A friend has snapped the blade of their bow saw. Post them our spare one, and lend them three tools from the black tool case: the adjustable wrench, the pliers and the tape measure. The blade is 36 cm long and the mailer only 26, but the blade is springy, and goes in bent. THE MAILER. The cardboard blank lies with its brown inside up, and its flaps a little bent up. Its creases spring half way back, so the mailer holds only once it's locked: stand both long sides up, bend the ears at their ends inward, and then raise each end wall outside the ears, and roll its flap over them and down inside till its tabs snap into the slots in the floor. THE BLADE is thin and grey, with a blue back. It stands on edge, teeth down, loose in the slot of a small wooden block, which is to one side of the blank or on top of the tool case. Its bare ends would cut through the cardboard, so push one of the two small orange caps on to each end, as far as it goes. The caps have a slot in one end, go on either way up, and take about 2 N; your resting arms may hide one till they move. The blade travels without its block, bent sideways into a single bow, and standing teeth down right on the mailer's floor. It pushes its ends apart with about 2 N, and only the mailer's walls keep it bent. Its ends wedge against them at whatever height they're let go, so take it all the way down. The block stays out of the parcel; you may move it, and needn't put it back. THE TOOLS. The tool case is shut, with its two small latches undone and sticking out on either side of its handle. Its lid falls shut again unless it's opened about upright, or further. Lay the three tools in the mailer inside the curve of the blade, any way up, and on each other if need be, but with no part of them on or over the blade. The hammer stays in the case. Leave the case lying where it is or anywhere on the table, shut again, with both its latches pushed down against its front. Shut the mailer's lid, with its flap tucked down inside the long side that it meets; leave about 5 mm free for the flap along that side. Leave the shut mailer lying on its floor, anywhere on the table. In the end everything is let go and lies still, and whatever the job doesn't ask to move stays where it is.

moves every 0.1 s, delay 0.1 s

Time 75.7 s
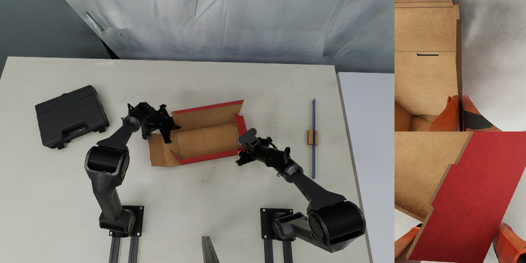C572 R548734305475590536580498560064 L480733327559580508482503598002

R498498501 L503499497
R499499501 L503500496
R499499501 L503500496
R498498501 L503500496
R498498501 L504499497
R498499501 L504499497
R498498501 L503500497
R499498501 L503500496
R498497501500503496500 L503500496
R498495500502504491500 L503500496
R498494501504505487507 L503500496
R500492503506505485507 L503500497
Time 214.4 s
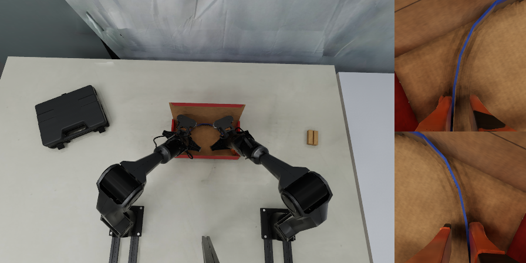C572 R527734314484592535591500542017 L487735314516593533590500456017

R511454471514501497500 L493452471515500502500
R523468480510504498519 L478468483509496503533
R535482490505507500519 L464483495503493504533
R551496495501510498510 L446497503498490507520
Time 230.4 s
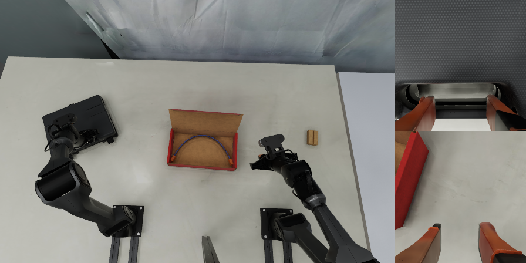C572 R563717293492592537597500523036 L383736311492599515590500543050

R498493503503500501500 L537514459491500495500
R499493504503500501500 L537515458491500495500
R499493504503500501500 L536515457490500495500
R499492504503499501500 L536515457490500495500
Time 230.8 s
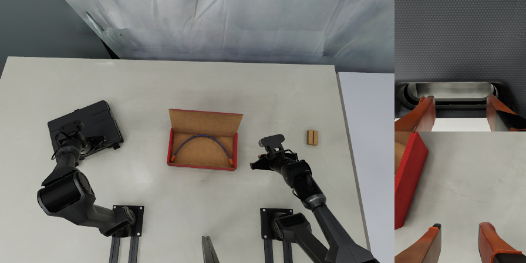C572 R563717293492592537597500523036 L390736305493598516590500544050

R498493503503499501500 L536515457490499496500
R498493503503499501500 L526514469490500496500
R499493503503499501500 L515514480489500496500
R498492504503500501500 L511494483493500497500
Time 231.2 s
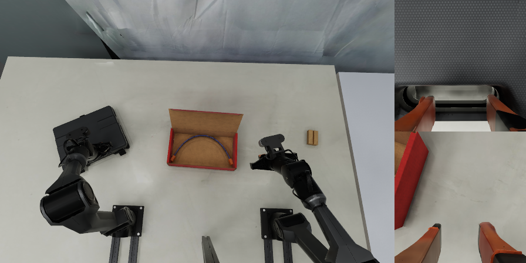C572 R563717293492592537597499523036 L396737299493599515590500544050

R499493504503500501500 L510474484497500499500
R499493503503500501500 L509472484496500499500
R498492503503499501500 L507476489497501499500
R498493503503500501500 L500480482501500500500
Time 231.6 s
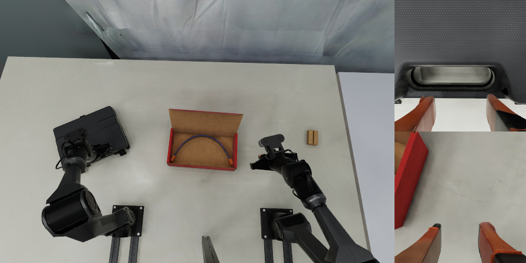C572 R563717293492592537597499524036 L398731296494599512589500545050

R498493503503500501500 L494480472504500501500
R498492503503500501500 L491482464506499501500
R499493504503500501500 L490492458505498501500
R499493504503500501500 L491500457504498502500
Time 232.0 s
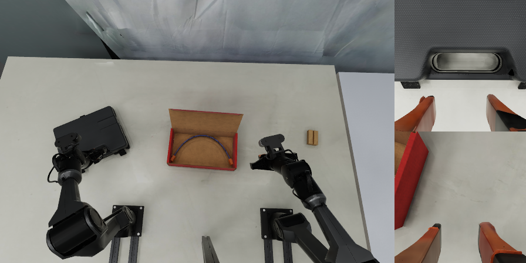C572 R563717293492592537597500523036 L395723287491598520589499546050

R499493503503499501500 L492504461504498503500
R498493503503499501500 L494503473503499503500
R498493503503499501500 L493507482502500502500
R499493504503500501500 L492511488502500502500
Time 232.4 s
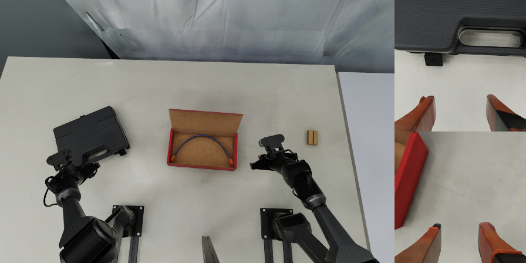C572 R563717293492592537597500523036 L391724277488596524588499548050

R498492504503500501500 L492513490
R498492503503500501500 L494513491
R498493503503499501500 L496512492500500500500
R499493504503500501500 L497511493
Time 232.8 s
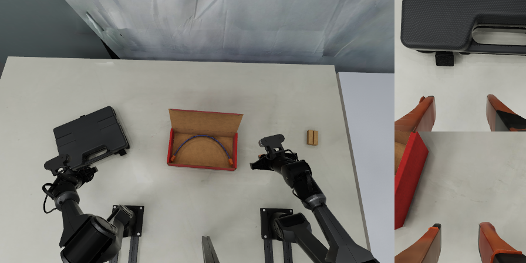C572 R563717293492592537597500523036 L388726274486595526588500548050

R499492504503499501500 L498510494500500499500
R498493503503499501500 L498510494
R498493503503500501500 L499510494500500499500
R499492504503500501500 L500509494
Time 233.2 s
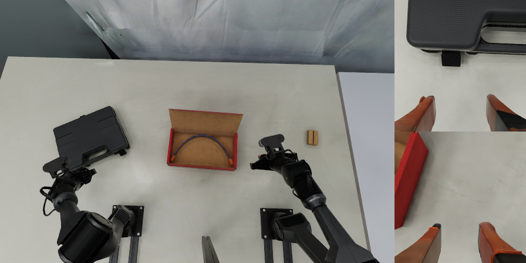C572 R563717293492592537597499524036 L386728273485595527588500548050

R498492503503500501500 L502507496
R498493503503500501500 L503506497
R498493503503500501500 L504505497
R499493504503500501500 L504505497
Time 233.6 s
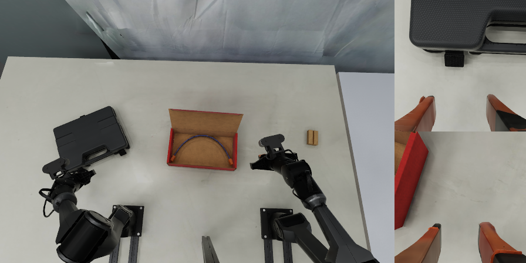C572 R563717293492592537597500523036 L385729273485595528588500548050

R499493504503499501500 L505505497
R499492504503499501500 L505505497
R498493503503499501500 L505504497
R499493503503500501500 L505504497
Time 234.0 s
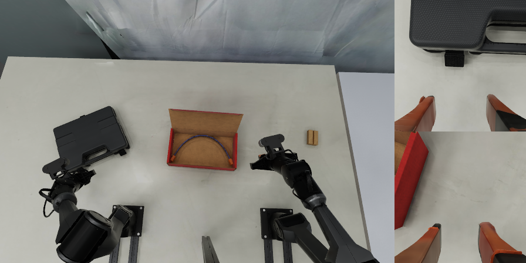C572 R563717293492592537597499523036 L385729273485595528588500548050

R499493504503500501500 L505504497
R498493503503500501500 L505504497
R498493503503500501500 L505504497
R498493503503500501500 L505504497
R499492504503500501500 L505504497
R499492504503500501500 L504504498
R499493503503499501500 L502502498
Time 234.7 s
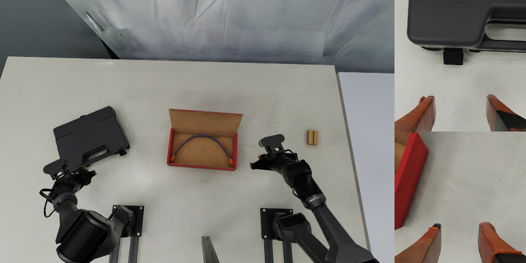C572 R563717293492592537597500523036 L386730273486595527588500548050

R498493503503499501500
R498493503503499501500
R498493504503499501500
R498493503503499501500 L493511508500502500500
R498493503503499501500 L486521517500503500500
R499493503503499501500 L486517515
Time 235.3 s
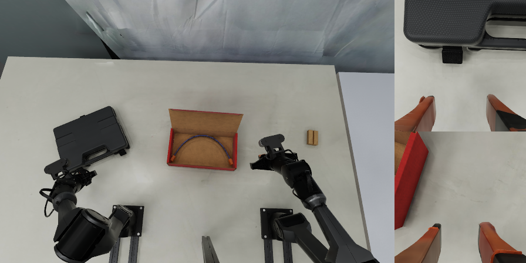C572 R563717293492592537597500523036 L385734273488596526588498548050

R499492503503499501500 L481516520501503502500
R499493504503500501500 L478518524502504502500
R499493504503500501500 L481514520501504502500
R499493503503500501500 L487514515501503502500
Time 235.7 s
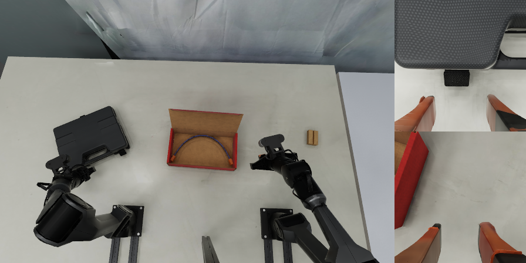C572 R563717293492592537597499524036 L381740278489596527589498545050

R498493503503500501500 L491517512
R498493503503500501500 L494512510501501502495
R498493504503500501500 L495505508501501502495
R499493503503500501500 L496499506501500502495
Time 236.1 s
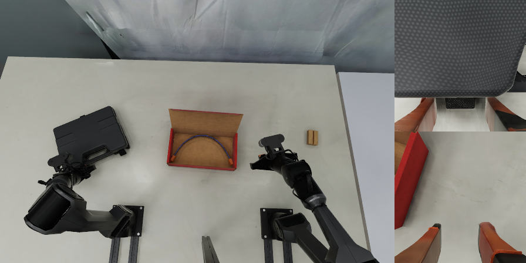C572 R563717293491592537597499523036 L379745281489595528590498544046

R499493504503500501500 L497498504501501502495
R499493503503500501500 L497498504501501502495
R498492503503500501500 L497498504501501502495
R498493504503500501500 L498499503500501501495
